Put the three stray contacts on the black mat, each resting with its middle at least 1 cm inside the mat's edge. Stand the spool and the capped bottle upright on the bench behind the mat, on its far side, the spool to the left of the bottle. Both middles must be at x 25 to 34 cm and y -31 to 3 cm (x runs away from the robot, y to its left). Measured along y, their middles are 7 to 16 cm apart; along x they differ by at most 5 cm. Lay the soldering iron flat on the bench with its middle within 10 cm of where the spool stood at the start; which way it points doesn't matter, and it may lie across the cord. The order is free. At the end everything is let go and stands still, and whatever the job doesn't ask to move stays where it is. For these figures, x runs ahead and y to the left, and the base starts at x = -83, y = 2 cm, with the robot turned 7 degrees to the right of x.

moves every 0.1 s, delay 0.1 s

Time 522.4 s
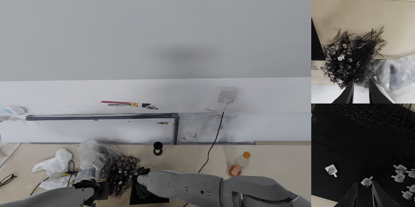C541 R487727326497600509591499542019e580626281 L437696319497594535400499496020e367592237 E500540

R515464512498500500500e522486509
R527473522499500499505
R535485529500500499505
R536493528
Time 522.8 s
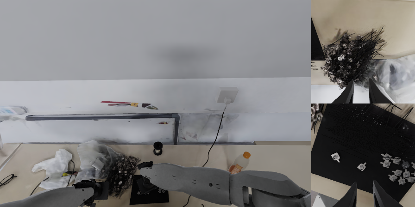C541 R494717331496600507590501543023e587623284 L437696319497594535400499496020e367592237 E500540

R535495525499500499500
R535495524e517480512
R534494525500500498500e517479512
R535490530500501498506
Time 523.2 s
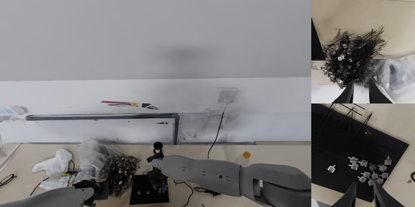C541 R507717338497600505590500544023e594618286 L437696319497594535400499496020e367592237 E500540

R534490529499501499506
R533492526
R523495517
R518501514
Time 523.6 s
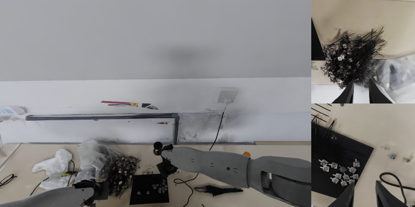C541 R517714346498600504590500543028e598614288 L437696319497594535400499496020e367592237 E500540

R516504513
R515504512499500499500
R515503511
R512502510
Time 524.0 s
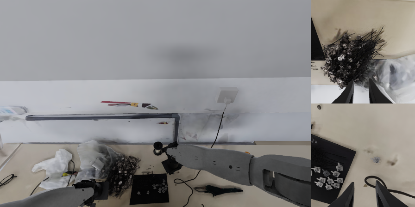C541 R524717351499600503591500542028e600613289 L437696319497594535400499496020e367592237 E500540

R506499507
R503501504
R502504503
R501505502
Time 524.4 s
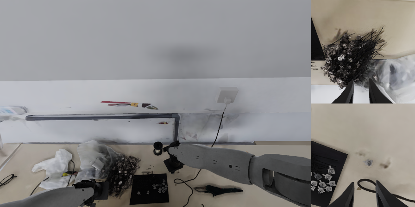C541 R525718352499600503591500542028e599613289 L437696319497594535400499496020e367592237 E500540

R500505502
R500505502
R500504500
R500502499
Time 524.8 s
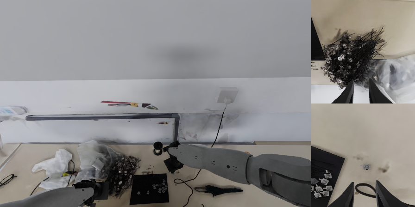C541 R526720353499600503590500543028e598613289 L437696319497594535400499496020e367592237 E500540

hold
hold
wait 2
R501504501
R501510501
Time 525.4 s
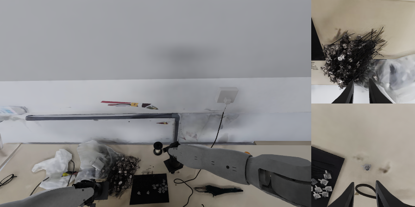C541 R526721353499600503590500543028e597613289 L437696319497594535400499496020e367592237 E500540

R501513501
R500513500
R500510501e492509494
R500507502e494509494
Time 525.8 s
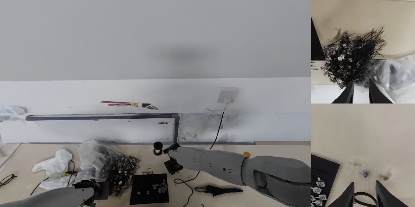C541 R526726354499600504590499543028e594615288 L437696319497594535400499496020e367592237 E500540

R500507498
R500506498
R500506500
R501506501
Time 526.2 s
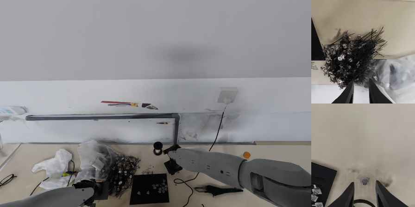C541 R526728355499600504591500542028e593617287 L437696319497594535400499496020e367592237 E500540

R500505500
R500502499
hold
hold
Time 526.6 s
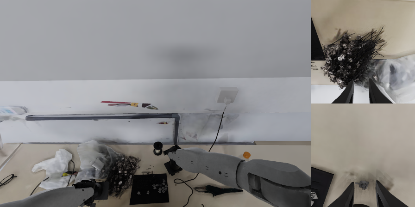C541 R527730354499600503590500543028e591618287 L437696319497594535400499496020e367592237 E500540

hold
R500499500500500500495
R500499500500500500495
R500499500500500500495
R500499500500500500495
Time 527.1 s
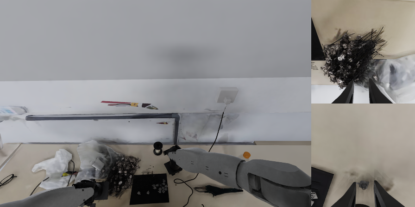C541 R527730354499600503590500543023e591618287 L437696319497594535400499496020e367592237 E500540

R500499500500500500495
R500499500500500500495
R500499500500500500495
R500499500500500500495
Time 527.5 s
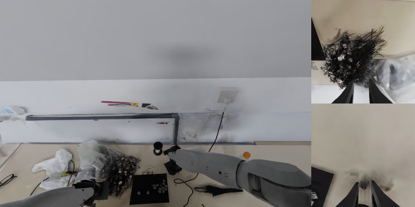C541 R527730354499600503590500543014e591618287 L437696319497594535400499496020e367592237 E500540

R499499500500500500495
R500499500500500500495
R500499500500500500495
R500499500500500500495
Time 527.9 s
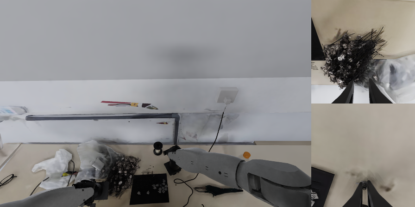C541 R526730354499600503590500543006e591618287 L437696319497594535400499496020e367592237 E500540

R500499500500500500495
R501499500500500500495
R501499500500500500495
R500493500500500500508
R500488500
R500479500
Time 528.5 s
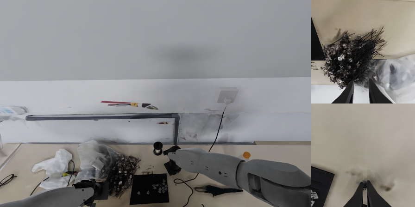C541 R526730353499600503590499543006e592618287 L437696319497594535400499496020e367592237 E500540

R503473501
R504475504
R504479505
R502488503
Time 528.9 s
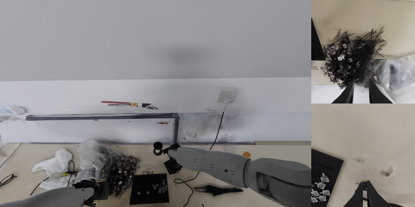C541 R526723353499600503590499543006e596616287 L437696319497594535400499496020e367592237 E500540

R501494501
R501496501
R501496502
R501497501
R501497502
R501497502
R500497501
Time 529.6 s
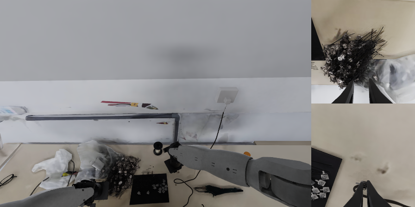C541 R526721353499600503590499543006e597615287 L437696319497594535400499496020e367592237 E500540

hold
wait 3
R495499495
R490499489500501500500
R479499480500502501500
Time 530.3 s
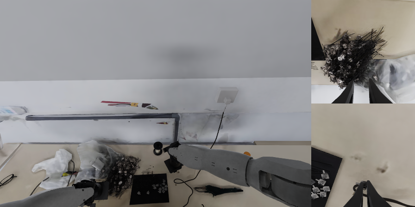C541 R526720353500600503590499543006e597615287 L437696319497594535400499496020e367592237 E500540

R473500473499502501500
R477503474
R476502474499501501500
R473500474500502500500e493502499
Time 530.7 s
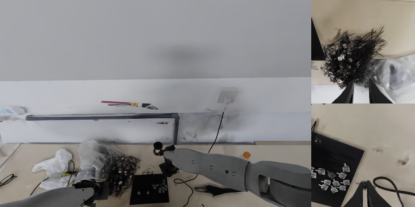C541 R518720345500600503592498540006e596618285 L437696319497594535400499496020e367592237 E500540

R471500471500502501500e492501500
R470498473500501501500
R470497475500502501500
R472499475
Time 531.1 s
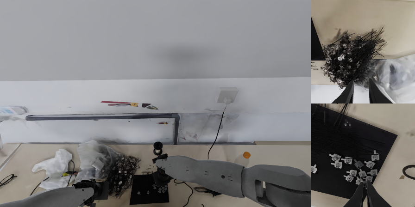C541 R508719335501600503593498536006e593620284 L437696319497594535400499496020e367592237 E500540

R473511473500502501500
R475521474
R483519479
R492516489
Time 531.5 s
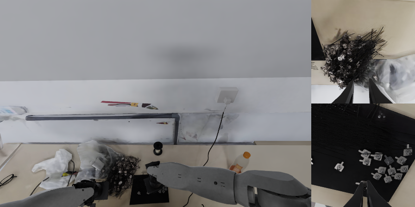C541 R498724326500600503594499535006e588624282 L437696319497594535400499496020e367592237 E500540

R496516497
R501512504
R500507501
R498502499500501500515
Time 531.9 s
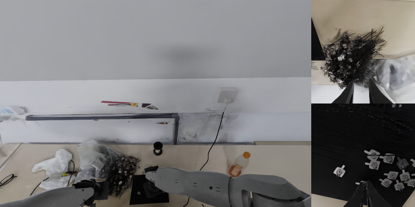C541 R499729327500600503594499534006e585626281 L437696319497594535400499496020e367592237 E500540

R496501498500500501515
R497501497500500501509
R498501498
R499501498
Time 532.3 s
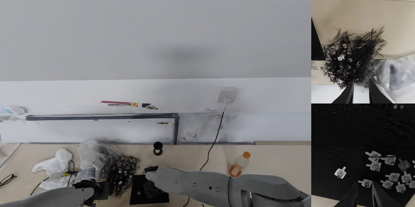C541 R498729327499600503594500534019e585626281 L437696319497594535400499496020e367592237 E500540

R499500498
R500491499
R501481500
R512467502504500502506
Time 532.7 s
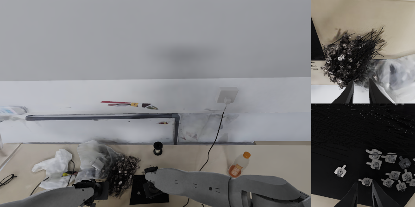C541 R497727324499600503594500535019e589625281 L437696319497594535400499496020e367592237 E500540

R528459507510501503506
R547459512514502504510
R559465511515502504508
R557474508513502504511e564487477
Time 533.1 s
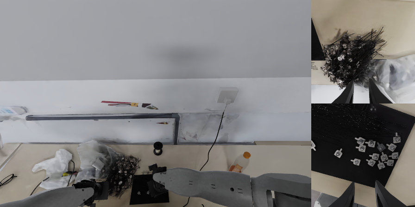C541 R506715326495599516594500534029e602622279 L437696319497594535400499496020e367592237 E500540

R552480504512501504508e557491473
R549486501511502504505e551493471
R535494496506501502500
R533498495504501501507
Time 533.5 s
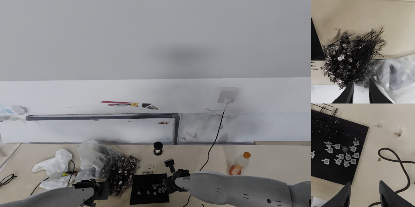C541 R526707329491594533595498532038e623617270 L437696319497594535400499496020e367592237 E500540

R530493500507500503507
R534490500508501504500e533493472
R532495501505502501500e524497475
R533500495504502501507
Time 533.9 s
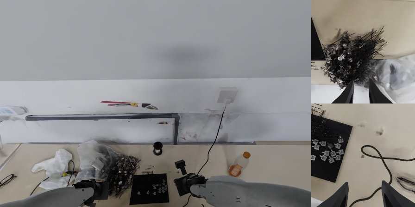C541 R538704330488590542595498531043e634614262 L437696319497594535400499496020e366592237 E500540

R531497494506500502507
R535491499509500503500
R532495501506501501500e521491478
R533496500505501501508e520492476
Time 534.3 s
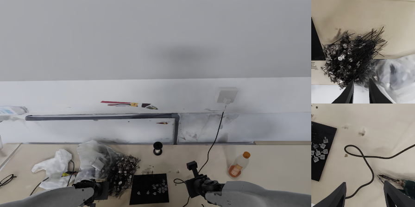C541 R547702329485585550595499531049e642611255 L437696319497594535400499496020e366592237 E500540

R532496496506501502508
R536493497508501503500
R531496499505501501500
R532496499505501501507
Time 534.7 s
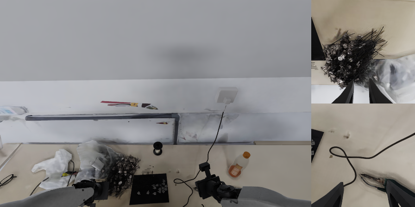C541 R558700329483579558595499530056e650607247 L437696319497594535400499496020e366592237 E500540

R532492501507501503507
R536492499508501503500
R532497498505501500500
R531497498505501501507e513489480
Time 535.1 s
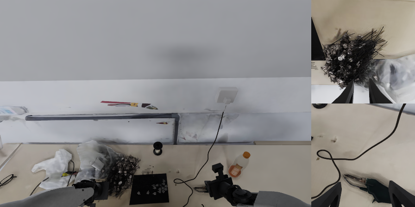C541 R573697330482572567596498528062e657601239 L437696319497594535400499496020e366592237 E500540

R531493501507500503507e513488479
R537494497508501503500
R533498496505502500500
R532497499505501500508
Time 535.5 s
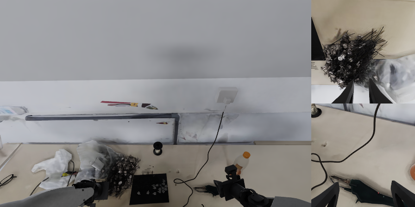C541 R582695330479564573596499528068e661597233 L437696319497594535400499496020e366592237 E500540

R531494501507500502508
R537493501508501503500
R533497500505502501500
R533499501505501500507
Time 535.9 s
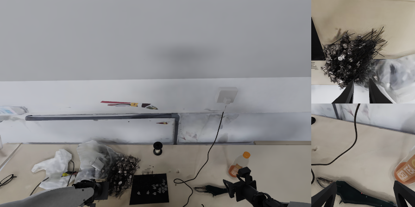C541 R596693330478556580596499527075e664592228 L437696319497594535400499496020e366592237 E500540

R532497504508500502507
R537497505509501503500
R530499503505502501500
R528501503504501500507
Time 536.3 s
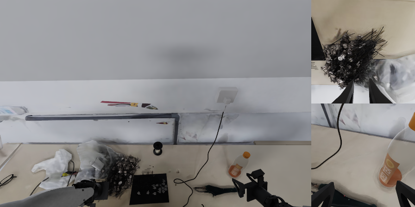C541 R608693331477547585597499526081e666590225 L437696319497594535400499496020e366592237 E500540

R523499505505500502507
R523500506505501501500e500502493
R521500505504501501500e499503493
R515503499503500501500
